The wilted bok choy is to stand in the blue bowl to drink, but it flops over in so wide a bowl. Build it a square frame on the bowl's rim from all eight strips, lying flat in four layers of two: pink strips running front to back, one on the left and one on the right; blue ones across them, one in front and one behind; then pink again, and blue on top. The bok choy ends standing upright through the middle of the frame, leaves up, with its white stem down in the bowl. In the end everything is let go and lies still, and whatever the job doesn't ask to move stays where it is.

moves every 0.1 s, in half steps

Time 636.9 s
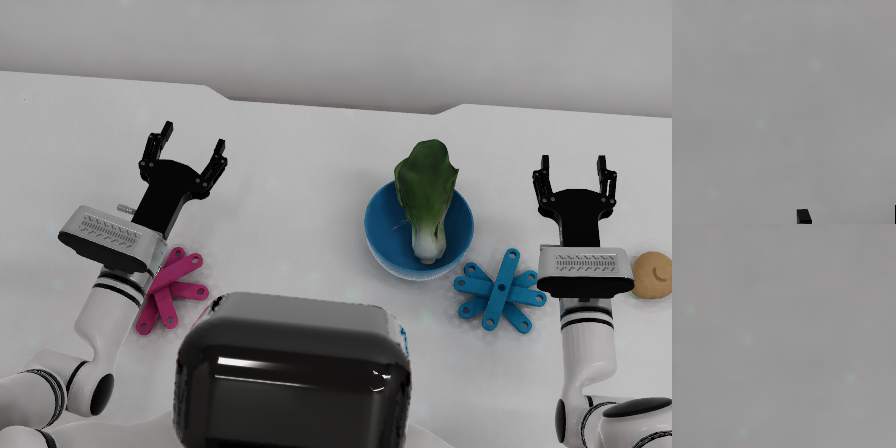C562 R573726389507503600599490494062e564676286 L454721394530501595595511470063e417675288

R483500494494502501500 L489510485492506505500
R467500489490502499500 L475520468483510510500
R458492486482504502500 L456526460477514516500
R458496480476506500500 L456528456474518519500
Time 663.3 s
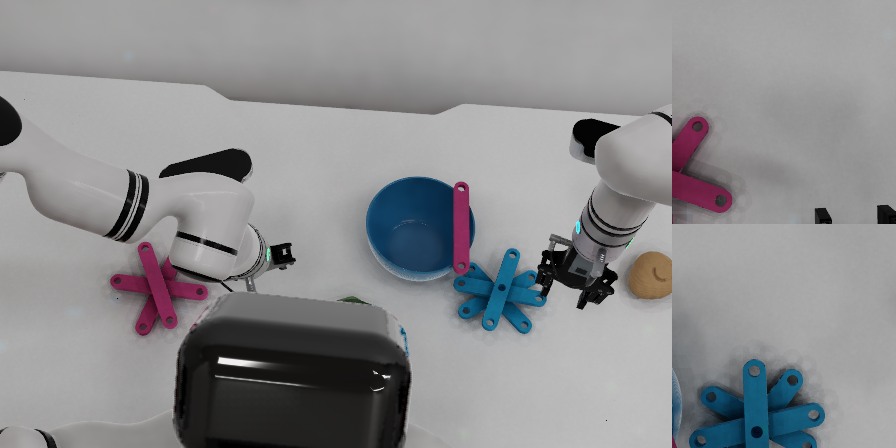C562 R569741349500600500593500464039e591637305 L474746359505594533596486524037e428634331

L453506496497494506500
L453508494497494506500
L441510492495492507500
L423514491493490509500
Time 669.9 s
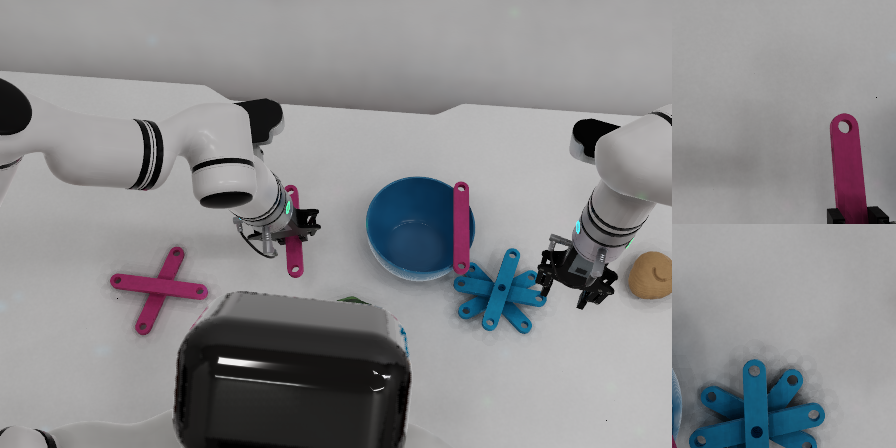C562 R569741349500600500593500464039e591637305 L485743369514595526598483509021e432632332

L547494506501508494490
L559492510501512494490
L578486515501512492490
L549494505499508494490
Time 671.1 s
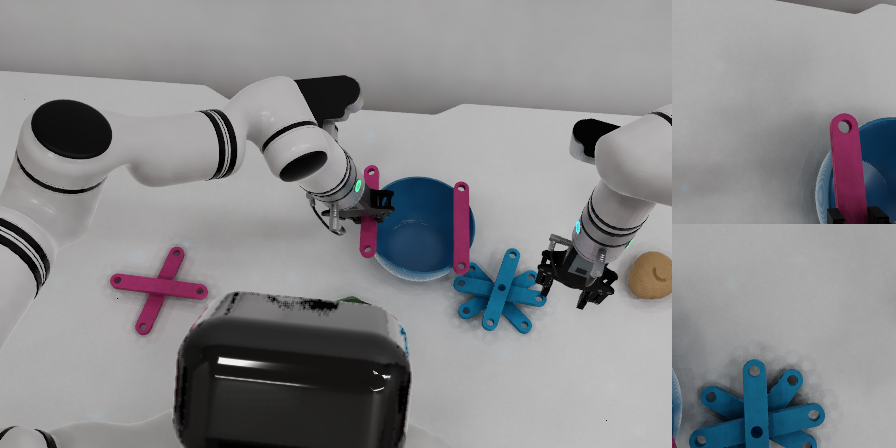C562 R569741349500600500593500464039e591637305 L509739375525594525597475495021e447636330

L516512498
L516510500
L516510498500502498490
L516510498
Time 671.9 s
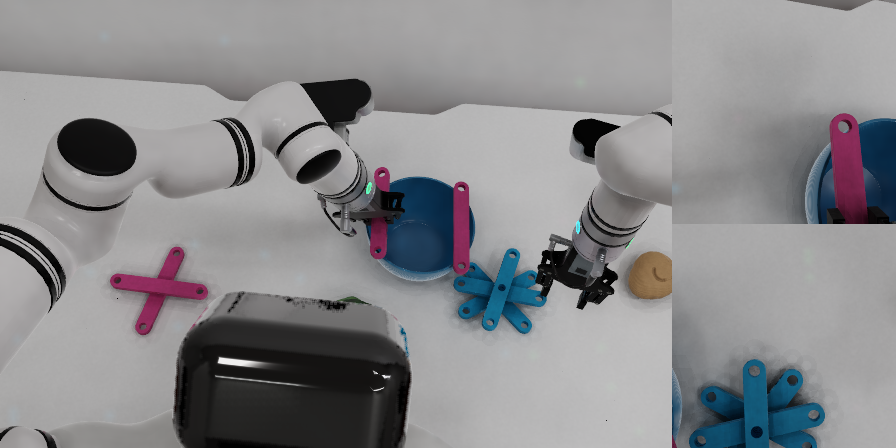C562 R569741349500600500593500464039e591637305 L512742375526593525596474494021e451639327

L504502498
L502502498
hold
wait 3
L504506498
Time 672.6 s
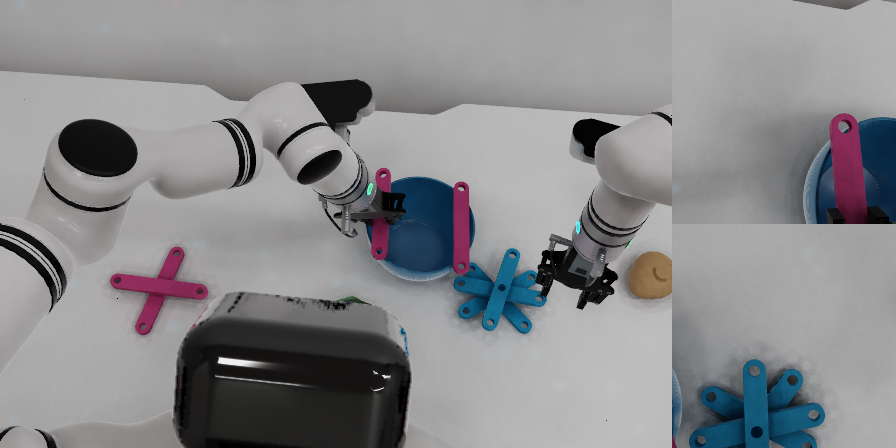C562 R569741349500600500593500464039e591637305 L513742375526593525596474494021e451639327

L506510495500502500490
L504512496
L502510498
L500508500500500500514
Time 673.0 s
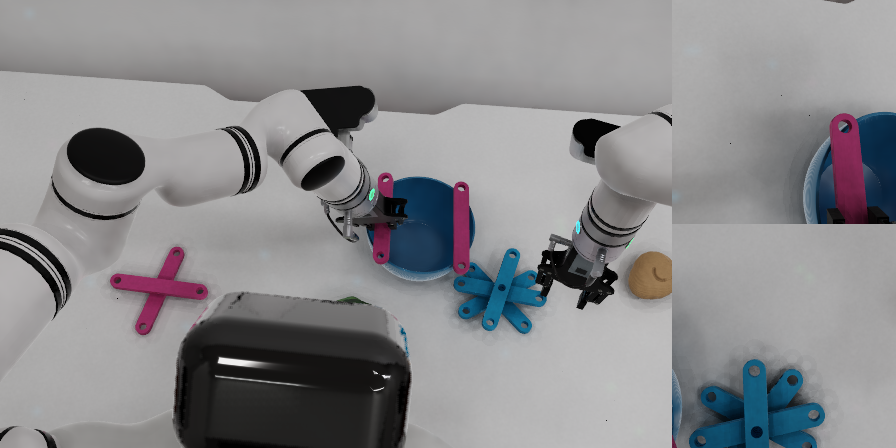C562 R569741349500600500593500464039e591637305 L513744375527593524596474493021e452641326

L500504500500500500513
L500502500500500500510
hold
hold
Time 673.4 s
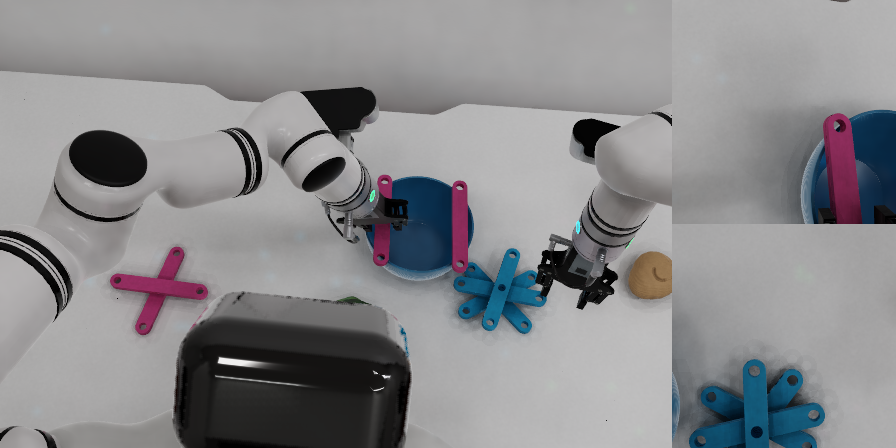C562 R569741349500600500593500464039e591638306 L514744375527593524596474492032e452641326

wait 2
R485516511 L494480499500496500500
R470530525 L490458497500494500500
R457536530 L460466498498486504500
R455536531 L433484496499474506500
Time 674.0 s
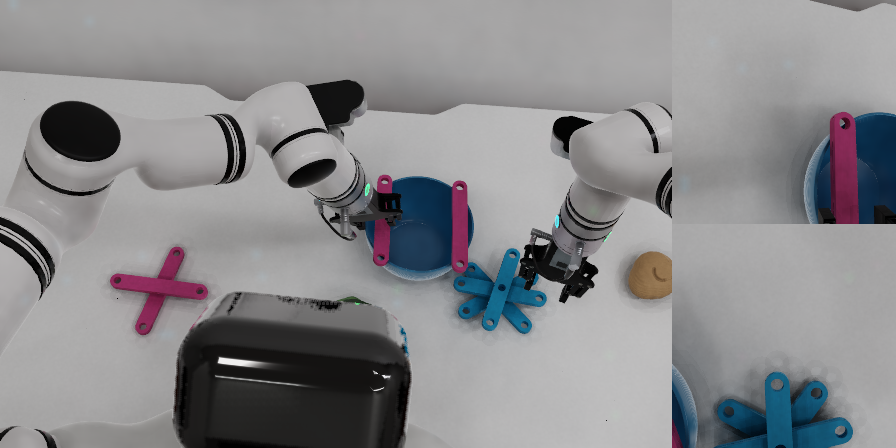C562 R564747354500600500593500463039e584642309 L509739373524594525597474504032e448636330

R466526521 L445496495499482506500
R466528521 L451502495499480506500
R463536528 L441508494496468504500
R456538526 L433514488497468506500
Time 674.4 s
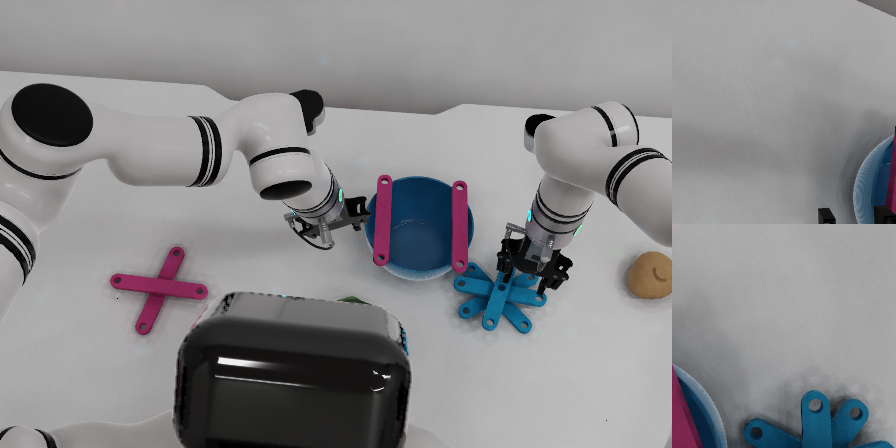C562 R560752359501600500593499463039e574646313 L500740371517595527595477521032e443633331

R458538520 L435512492497466508500
R475532508 L441512490497466508500
R482526502 L443512491497464508500
R492514499500500500471 L441514490495466509500
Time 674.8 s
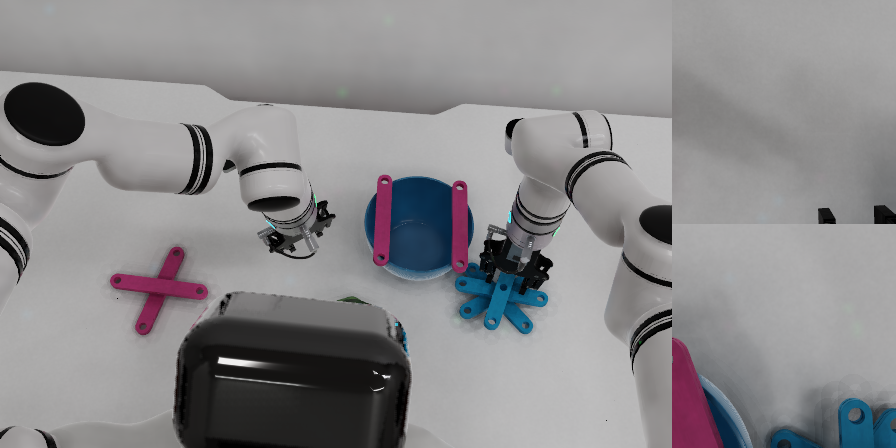C562 R555759361500600500593500463034e562650315 L486743369504596527586483549032e441633331

R492506501500500500471 L443512489495466507500
R498504496500500500482 L445514487495464507500
R500504496500500498489 L445514489497464506500
R502504498500500500489 L445514489497464506505
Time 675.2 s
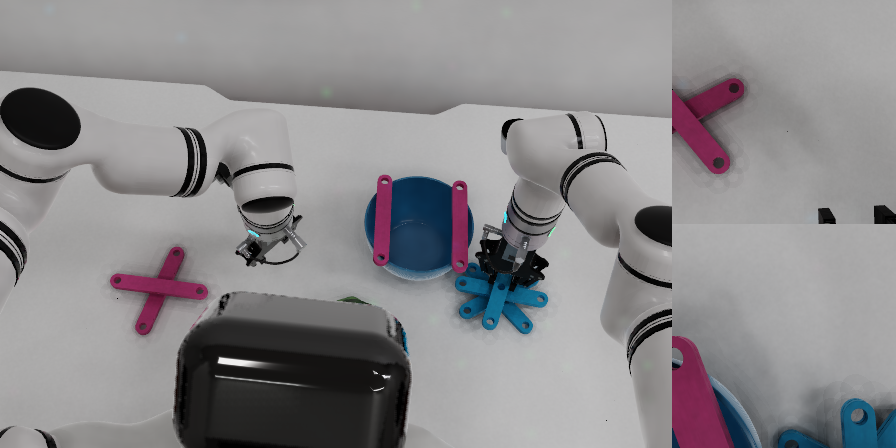C562 R554759362500600500593500463021e561650315 L477746367495597523572487568032e440635331

R502504498500500500489 L445514487495466509505
R502502496 L443514487495464507500
R502502496 L445514487495464507500
R502492498 L441514488495464507500
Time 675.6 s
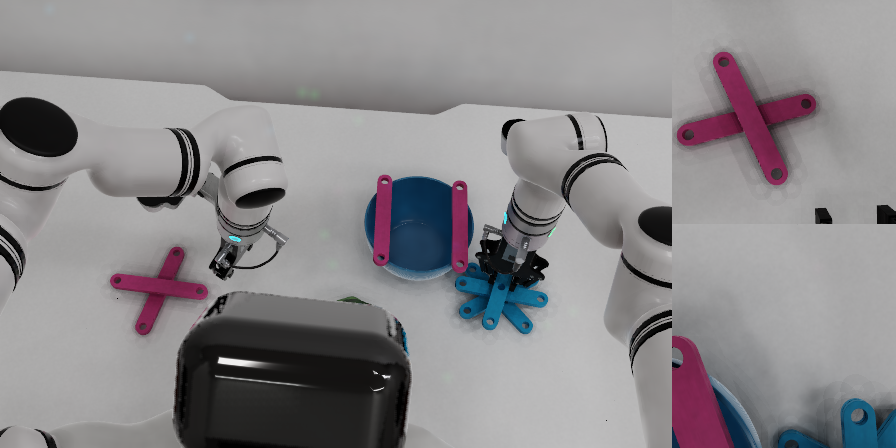C562 R554759361500600500593500463021e562649315 L464749364484597516549494587037e439637331

R502482498 L441514488497462506500
R504470500 L440514484495466507500
R506466501 L447512487494472505500
R506470501 L455510490496476504500
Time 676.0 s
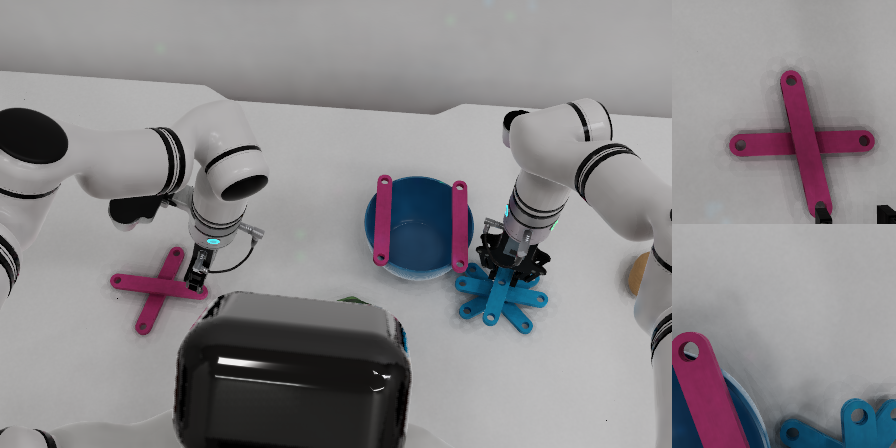C562 R553753361500600500593500463021e567647315 L453752361478597509528498596037e437640330

R506482501 L473504495498486502500
R506494499 L478504496500492502500
R504498500 L478504496500490502500
L476504498500492502500
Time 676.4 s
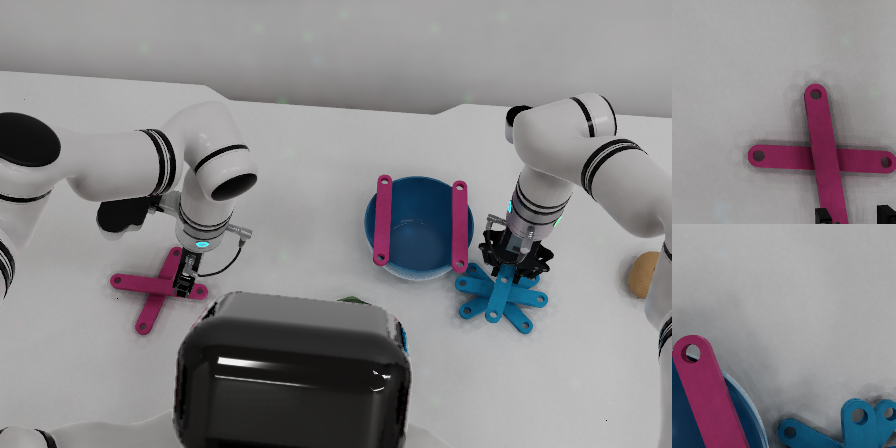C562 R554752361500600500593500463021e569646315 L449753360476597506521499598037e435641329

L478502500500492502500
L478502500498494502500
L480502500498494502500
L482500498500492502500
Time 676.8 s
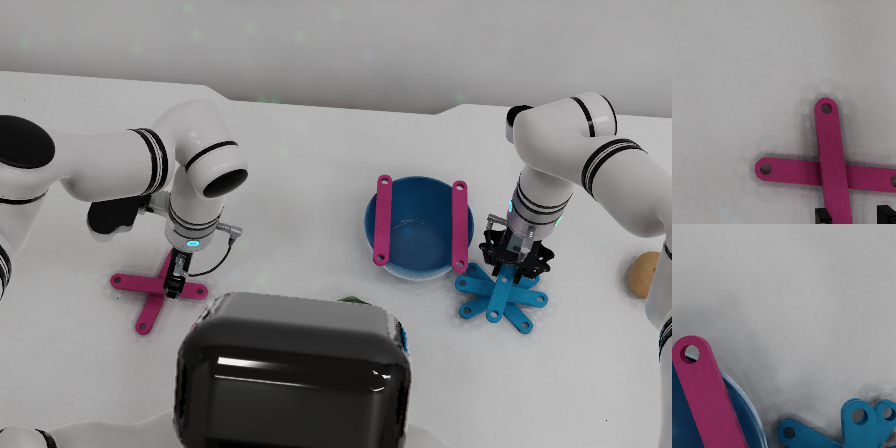C562 R554752361500600500593500463021e569646315 L446754359475597504517500599037e434641329

L483502496500492502500
L486500499
L490498503
L494498503
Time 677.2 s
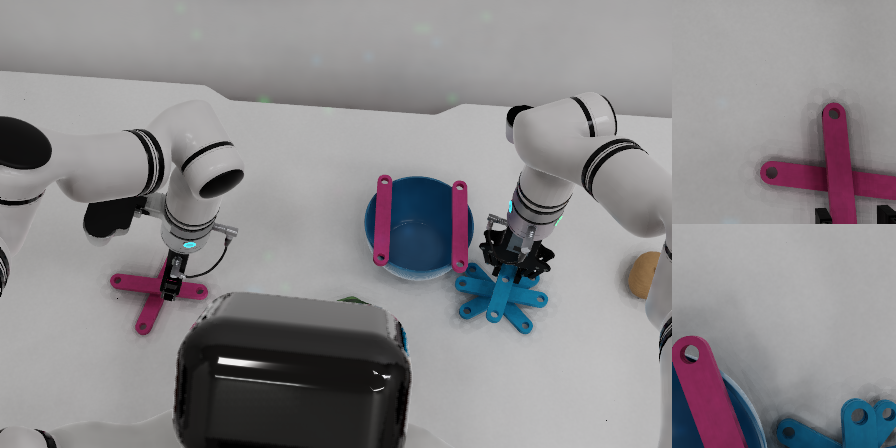C562 R554752361500600500593500463021e569646315 L445754359475597504514500599037e433641329

L494498503
L496498500
L496498500
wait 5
R496480504502510502490
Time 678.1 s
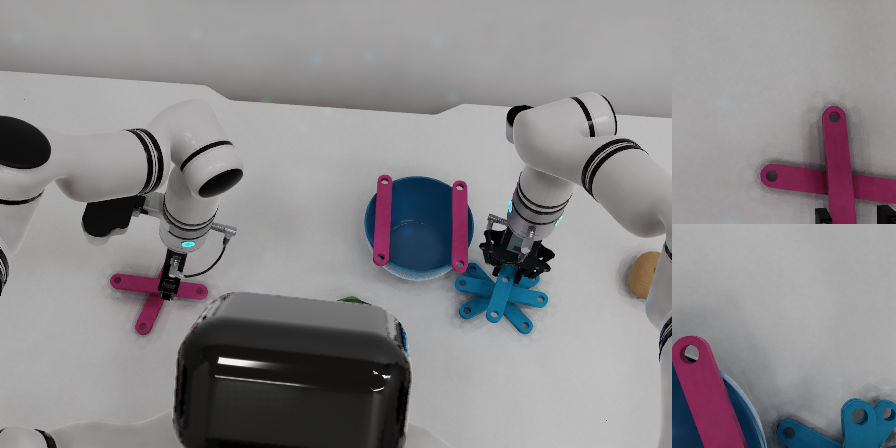C562 R554752361500600500593500463021e569646315 L444754359474597504514500599037e433641329

R493458507504520504490
R495448513506528503490
R495448515508534503490
R490452517509534505490
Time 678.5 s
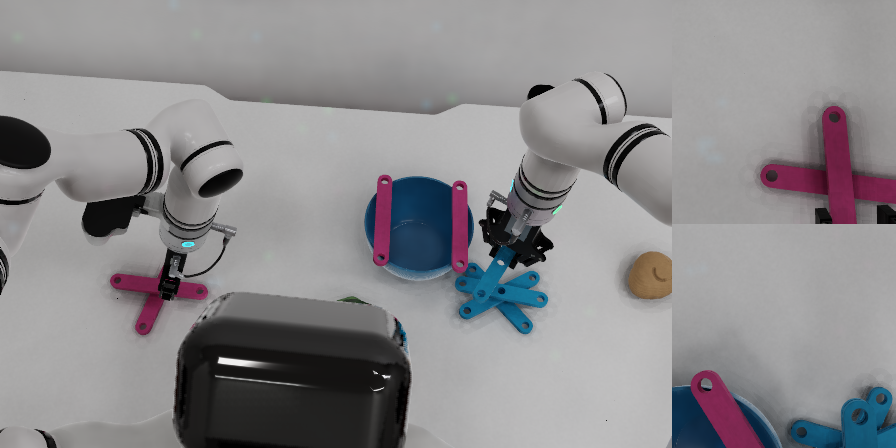C562 R552742363498600505581505442021e576640315 L444754359474597504514500599037e433641329

R488456519509534505490
R484466526511534505490
R479472528511532505490
R473480533509534505490
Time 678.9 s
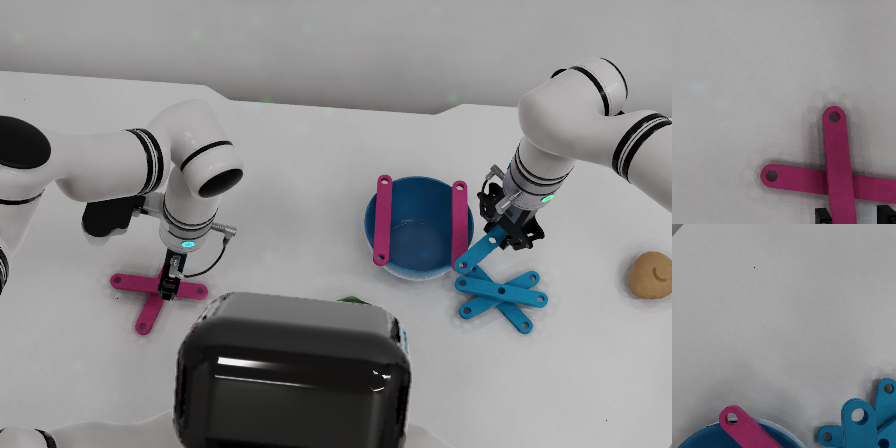C562 R549736367497599511565511425021e578637315 L444754359474597504514500599037e433641329

R469486535509534505490
R463494534511534507490
R463496534511532507490
R465500534509532505490
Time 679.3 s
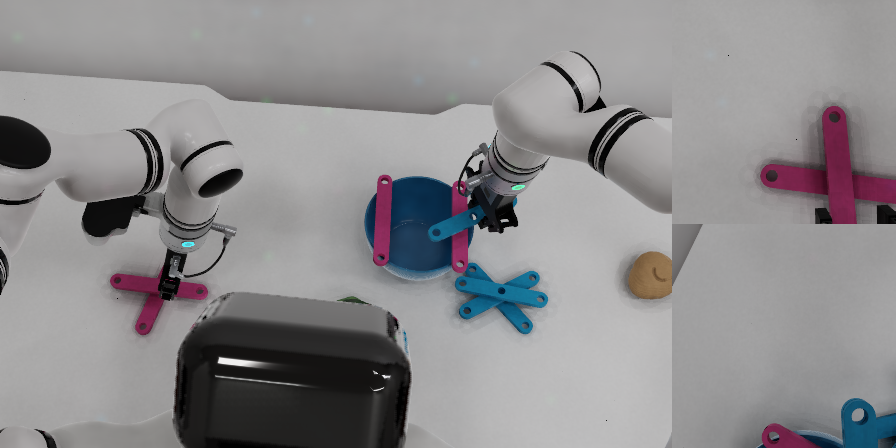C562 R544734374497598519542518411021e575638316 L444754359474597504514500599037e433641329

R463502534509534505490
R459504534509532507490
R459506534509532507490
R461508534509532505490
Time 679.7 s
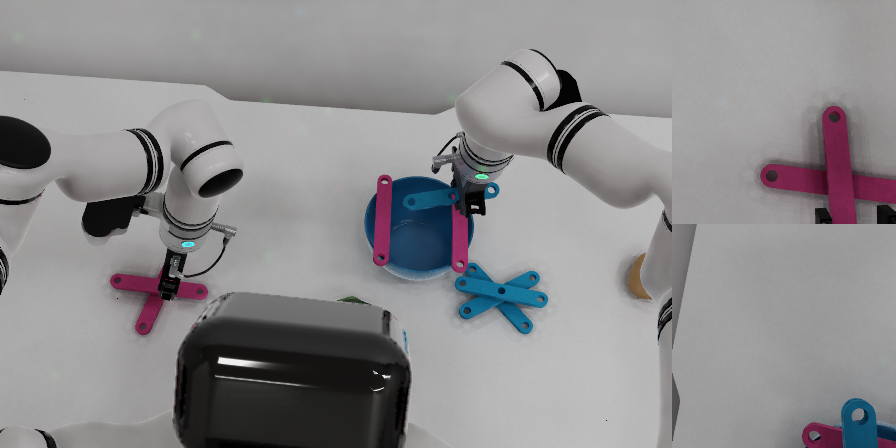C562 R537735382500597526513526404021e566640319 L444754359474597504514500599037e433641329

R463508530507526505490
R466506525506518503490
R476510518504512502490
R479514512502508502490
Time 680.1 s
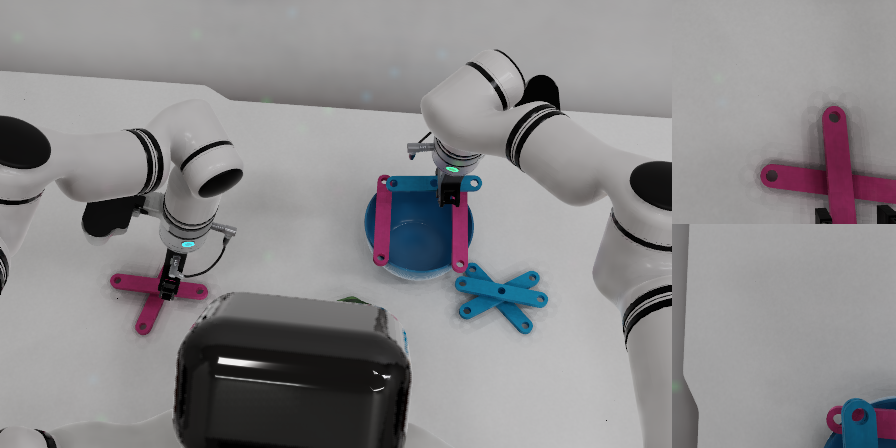C562 R533737386502596529500529404021e557641320 L444754359474597504514500599037e433641329

R483514510502508504490
R485510508502506504490
R489510507500506502490
R487510509500506502490
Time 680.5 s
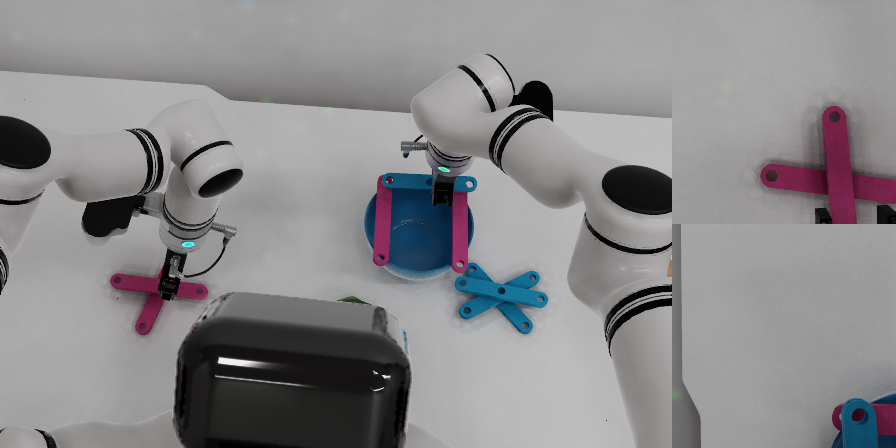C562 R532739388503595530495530405021e553642320 L444754359474597504514500599037e433641329

R483510508502504502490
R484506504
R492502501
hold
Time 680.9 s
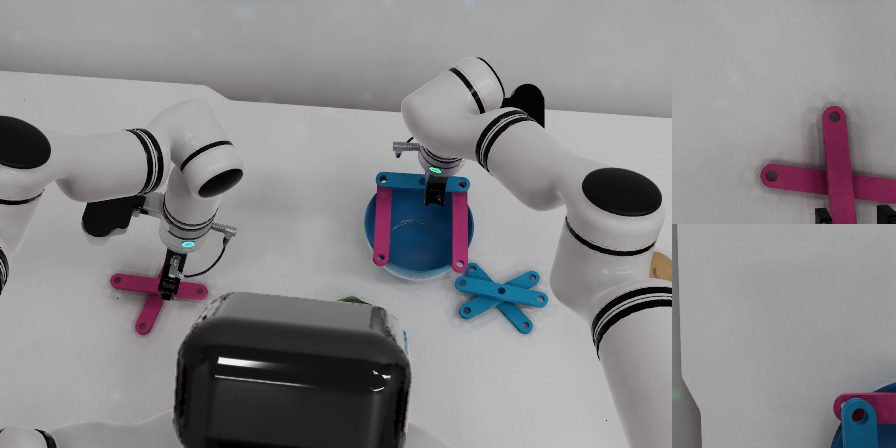C562 R530740389503595530493531405021e550643319 L444754359474597504514500599037e433641329

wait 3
R500506502
R502512502
R500512500
R494508499
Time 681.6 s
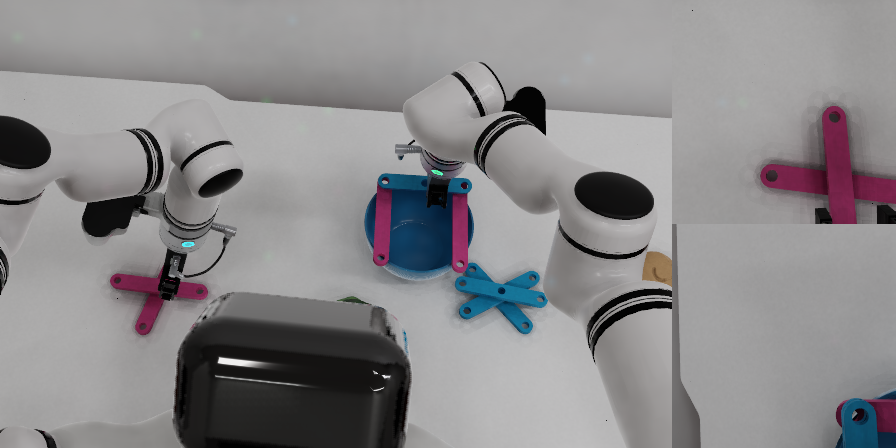C562 R531742389503595531493531405021e549644319 L444754359474597504514500599037e433641329

R494504499500500502514
R496502498500500502513
R500500500500500500510
R502500500
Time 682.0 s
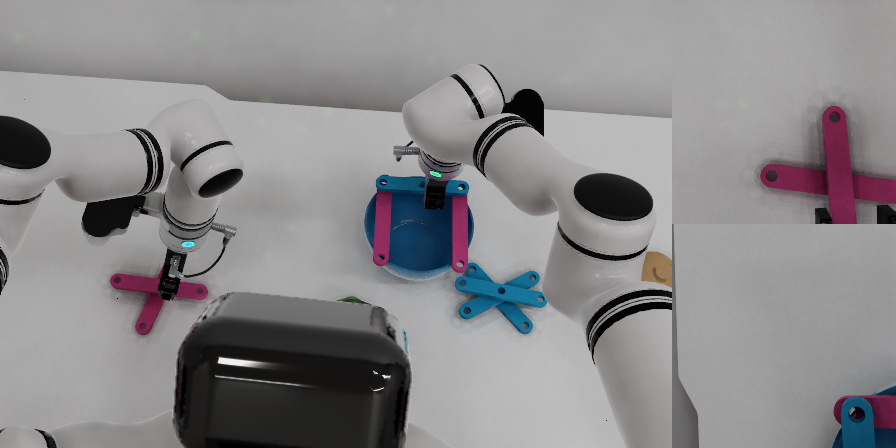C562 R530743389503595531493531405033e549644319 L444754359474597504514500599037e433641329

hold
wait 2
R502482498
R502464496
R522462478494502501500
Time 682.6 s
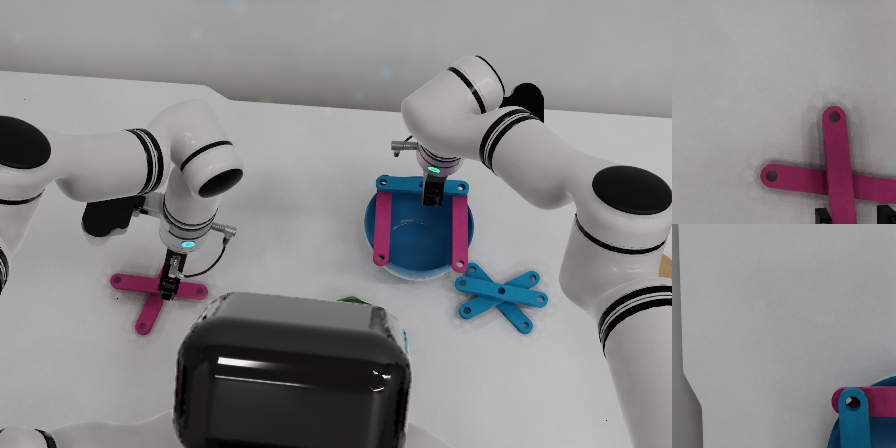C562 R529738388502595530493530405033e553642320 L444754359474597504514500599037e433641329

R538468454488506501500
R535480462492506501500
R533492463490504501500
R537500446486506501500
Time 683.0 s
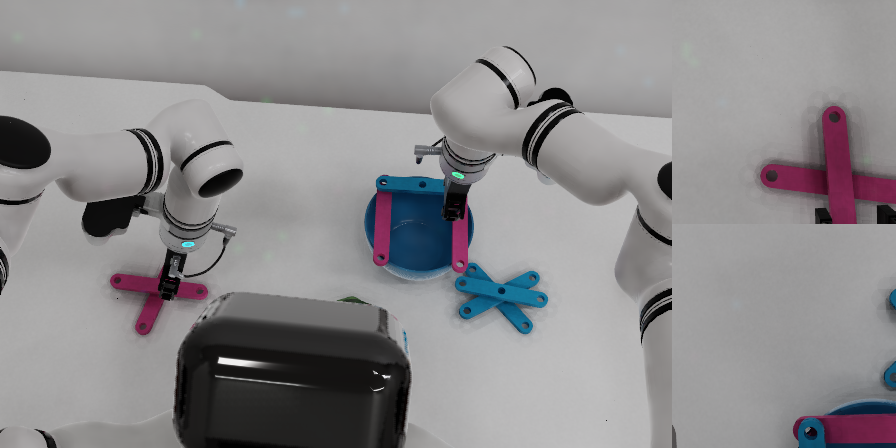C562 R536735378502597522490522403033e563640319 L444754359474597504514500599037e433641329

R539500444486508501500
R537514446486506503505
R535526446484508504505
R531530451484508502500
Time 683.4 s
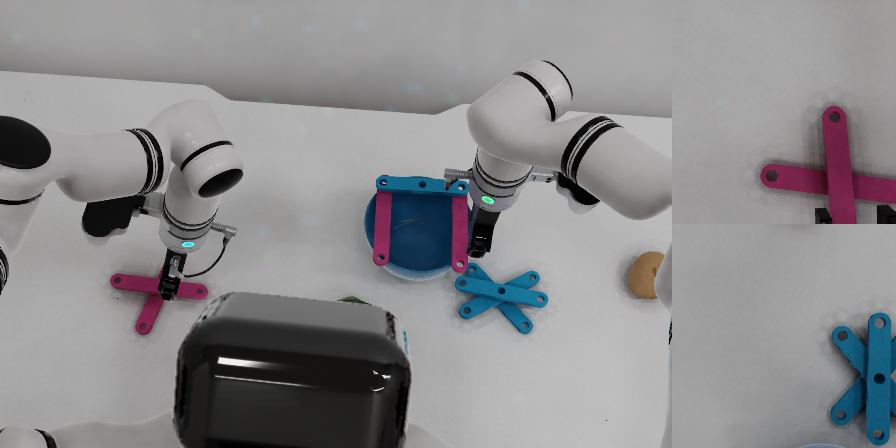C562 R543739367502599512485512402037e570641317 L444754359474597504514500599037e433641329

R519536466486506503500
R514542475488506503500
R506542479490504503500
R500532484492502503500
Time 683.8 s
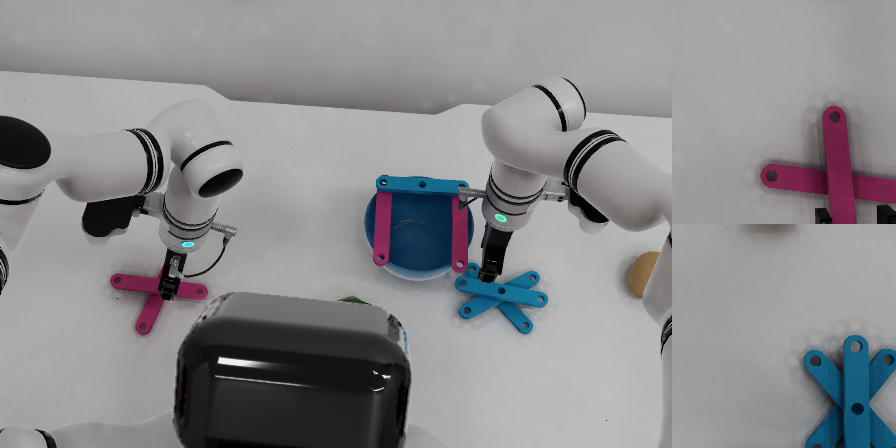C562 R547746362501600504482504402038e569645316 L444754359474597504514500599037e433641329

R497526490496504502500
R495522494496502502500
R497518494
R496514496
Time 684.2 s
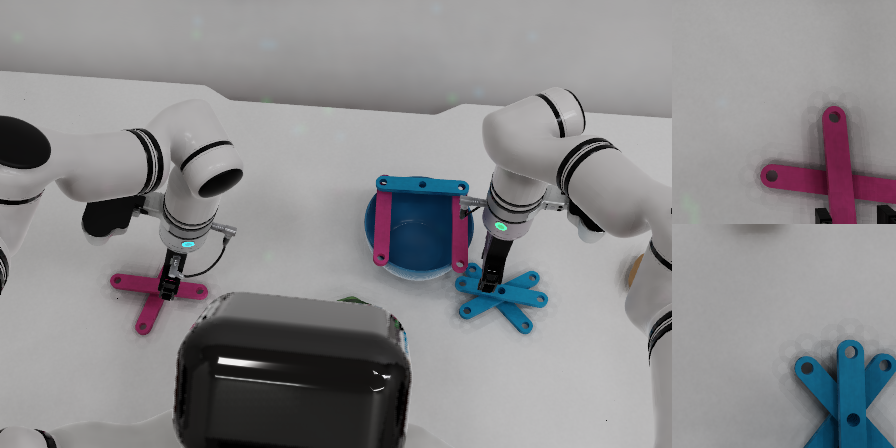C562 R547750361501600502481502402038e566647315 L444754359474597504514500599037e433641329

R496514496498502502500
R500516496
R496514496
R494510499498500500500
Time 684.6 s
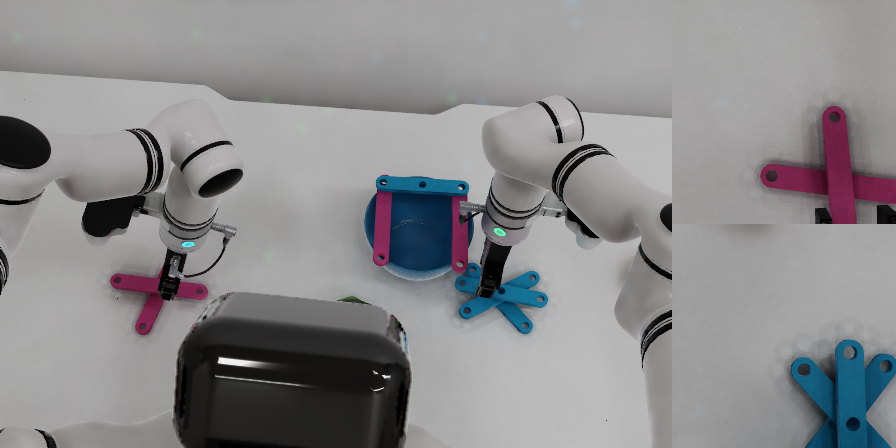C562 R547753360500600501480501402038e565648315 L444754359474597504514500599037e433641329

R498504498e486504501
R492500501
R496500500
hold
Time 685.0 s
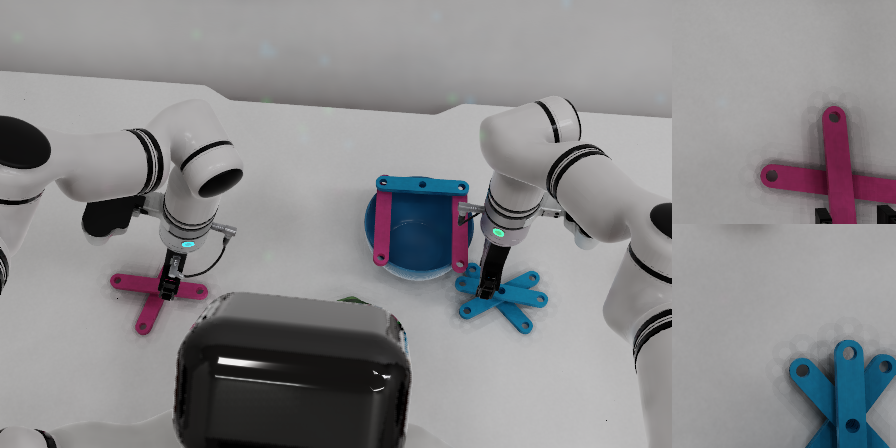C562 R547754360500600500480500402038e563649315 L444754359474597504514500599037e433641329

hold
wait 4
R518512494500502502500 L490516503
R535522491 L478532506
R539530490500504500500 L480540502
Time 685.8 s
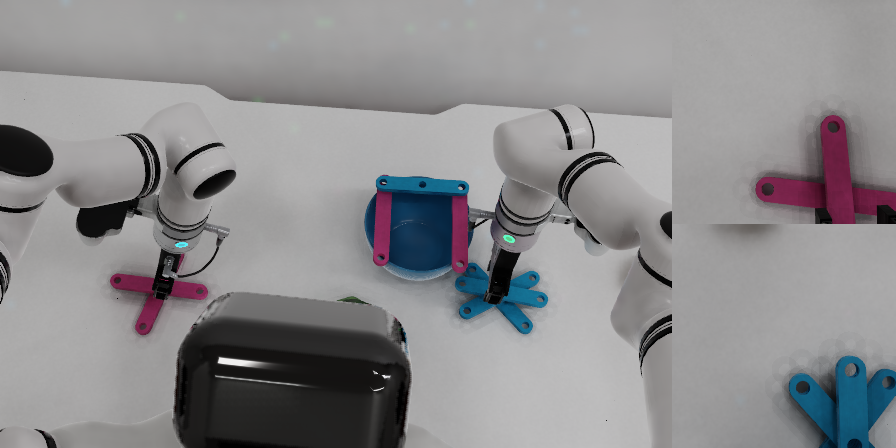C562 R551757359500600500480500402038e564650314 L441757360474596504514500599037e433644328

R528532495 L490538499
R512528497 L498532496
R502522496 L502526496
R496512500500502500472 L504514496500500498472
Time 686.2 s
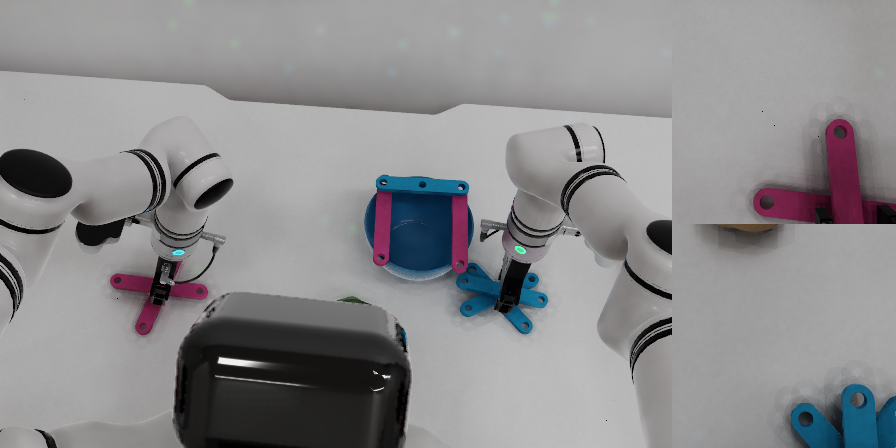C562 R555761359500600500479500402033e562652313 L440763360474596504514500599032e436648326

R494504501500502500472 L506506495500500498472
R494502499500500502482 L504502498500500500483
R496502496500500502489 L500502500500500500489
R500502498500502500489 L502502500500500500489
